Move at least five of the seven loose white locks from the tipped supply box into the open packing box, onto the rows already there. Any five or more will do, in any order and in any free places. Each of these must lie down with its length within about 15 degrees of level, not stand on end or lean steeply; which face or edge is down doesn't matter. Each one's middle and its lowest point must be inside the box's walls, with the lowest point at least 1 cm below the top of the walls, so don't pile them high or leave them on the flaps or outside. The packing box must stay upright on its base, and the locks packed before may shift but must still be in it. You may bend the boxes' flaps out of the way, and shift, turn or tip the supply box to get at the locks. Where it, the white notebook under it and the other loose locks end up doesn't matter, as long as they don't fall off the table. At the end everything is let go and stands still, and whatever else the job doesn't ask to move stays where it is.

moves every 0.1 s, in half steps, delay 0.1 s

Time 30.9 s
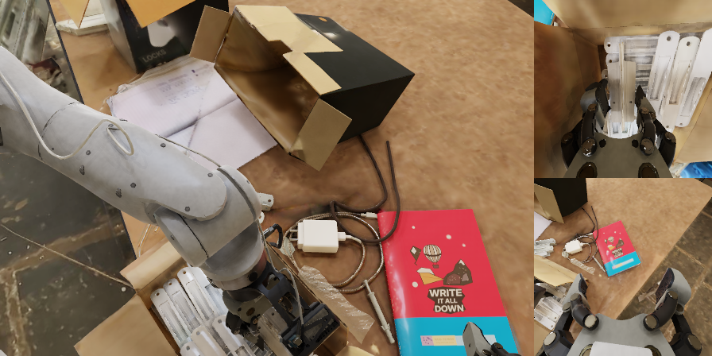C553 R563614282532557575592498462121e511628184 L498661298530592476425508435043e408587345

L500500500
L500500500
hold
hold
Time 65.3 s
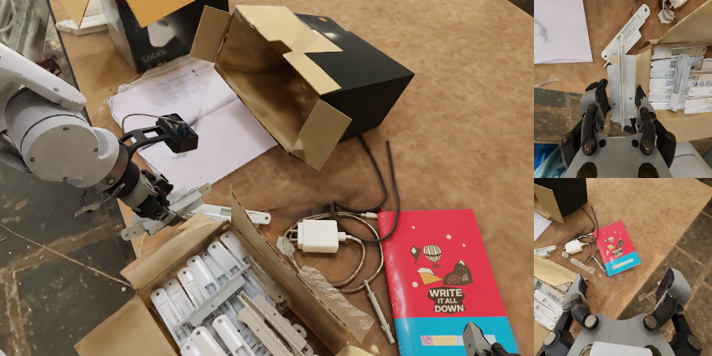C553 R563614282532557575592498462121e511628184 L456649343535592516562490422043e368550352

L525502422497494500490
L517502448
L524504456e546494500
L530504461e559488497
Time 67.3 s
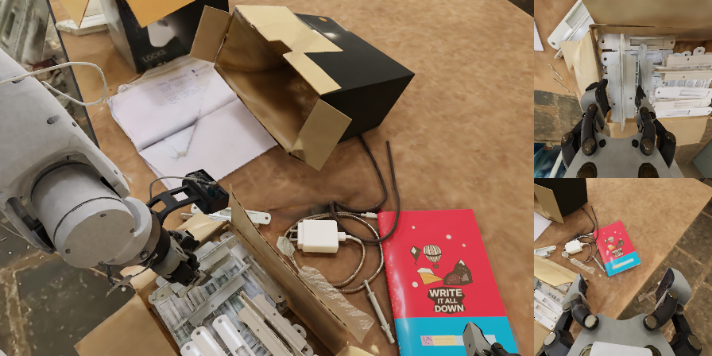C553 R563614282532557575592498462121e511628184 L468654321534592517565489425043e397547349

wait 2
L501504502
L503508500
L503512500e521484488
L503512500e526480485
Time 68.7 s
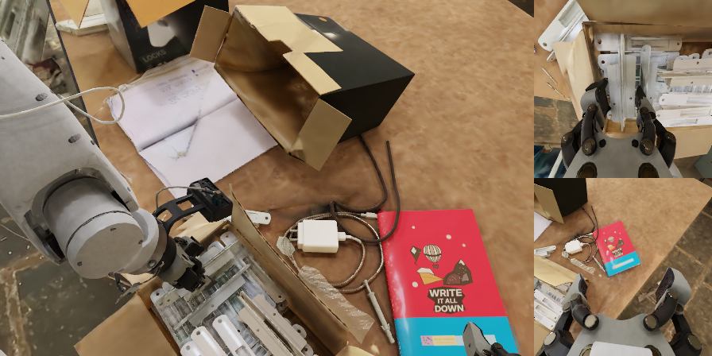C553 R563614282532557575592498462121e511628184 L469660321535592518565490425043e404544346

L500512500e514496492
L499514498e517496492
L500500500500500500490
L500500500
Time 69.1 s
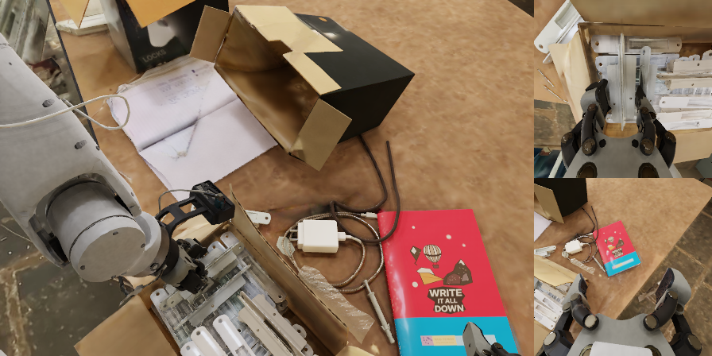C553 R563614282532557575592498462121e511628184 L471661321536591518565489425043e406544345

hold
hold
hold
L499502498500500500514
L499502498500500500509
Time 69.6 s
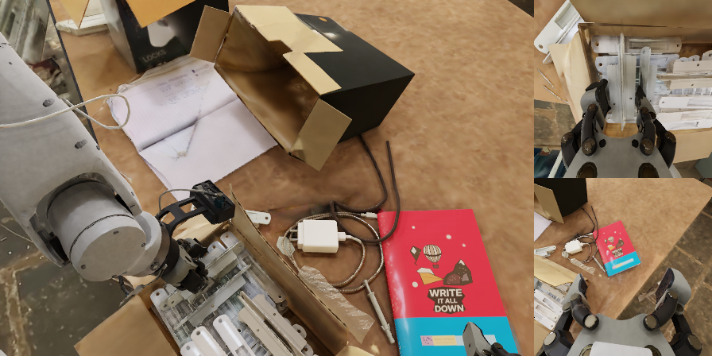C553 R563614282532557575592498462121e511628184 L471661321536592518565489425043e406544345

L497502500500500500507
L498500501
hold
hold
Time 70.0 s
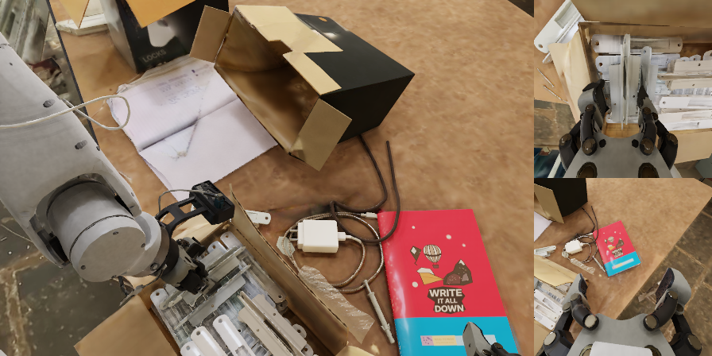C553 R563614282532557575592498462121e511628184 L470661321536592518565489425051e406544345

L492478496
L483456491
L475428494
L466412499498502497500
L464410526494506492500
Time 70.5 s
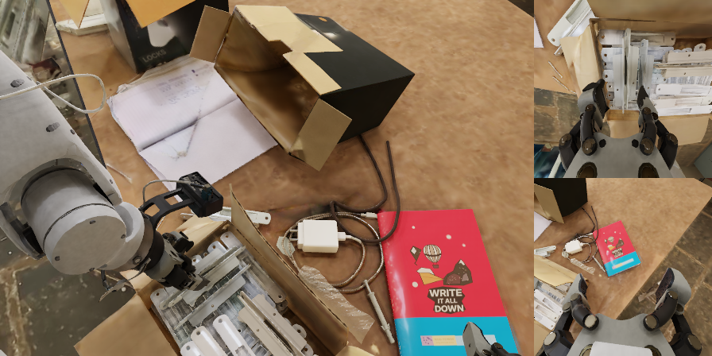C553 R563614282532557575592498462121e511628184 L466652320536592517565489425051e399537344

L462416548491508492500
L458424564491506492500
L460428562491506492500
L470446549492504493500
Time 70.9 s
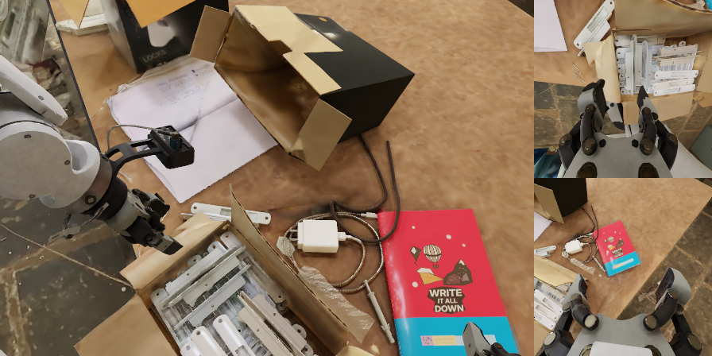C553 R563614282532557575592498462121e511628184 L457635329541591506558479421051e374527342

L480458539495502494500
L492478522
L499492511
Le492508503
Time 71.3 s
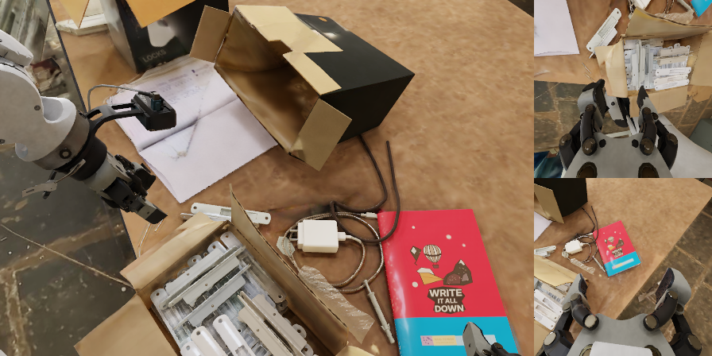C553 R563614282532557575592498462121e511628184 L454630334543590504557476421051e363525340

hold
hold
hold
hold
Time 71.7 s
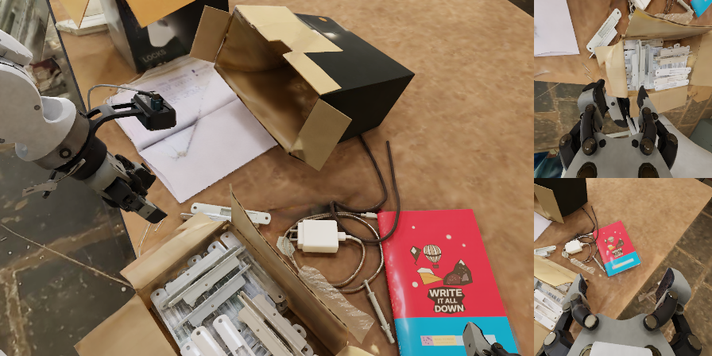C553 R563614282532557575592498462121e511628184 L454630334544590504557476421051e362526340

hold
hold
hold
hold
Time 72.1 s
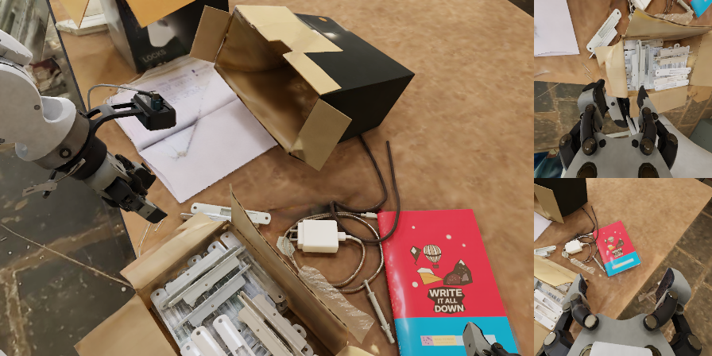C553 R563614282532557575592498462121e511628184 L454630334544590504557476421051e362526340

hold
hold
hold
hold
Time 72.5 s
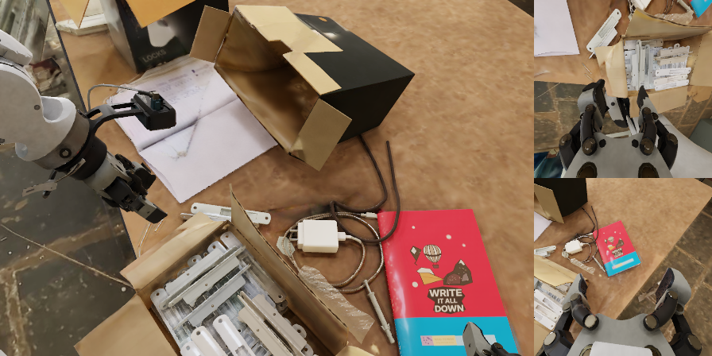C553 R563614282532557575592498462121e511628184 L454630334544590504557476421051e362526340

hold
hold
hold
hold
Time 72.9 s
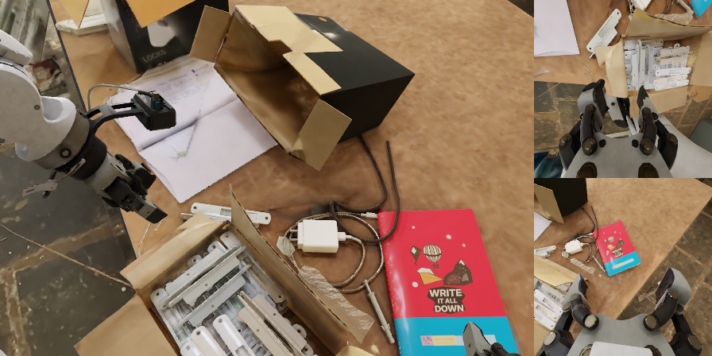C553 R563614282532557575592498462121e511628184 L454630334544590504557476421051e362526340

done
